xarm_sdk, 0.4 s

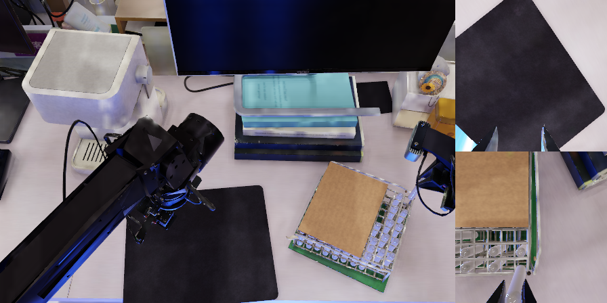R 404 -324 148, 18 41 -89, 90 -43 -2, 10. L 339 129 192, 26 15 -95, 84 -51 15, 29. Camera 3 -1 866, 54 4 -84, 2 -100 -4
right.set_servo_cartesian([403.9, -323.5, 148.3, -178.8, -26.5, 64.2])
right.set_gripper_position(101)
left.set_servo_cartesian([339.5, 129.0, 191.8, 171.0, -15.3, 61.1])
left.set_gripper_position(282)

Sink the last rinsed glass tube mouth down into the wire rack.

right.set_servo_cartesian([404.9, -323.4, 137.8, -178.8, -26.6, 64.1])
right.set_gripper_position(42)
left.set_servo_cartesian([339.5, 129.0, 192.0, 170.9, -15.3, 61.1])
left.set_gripper_position(284)
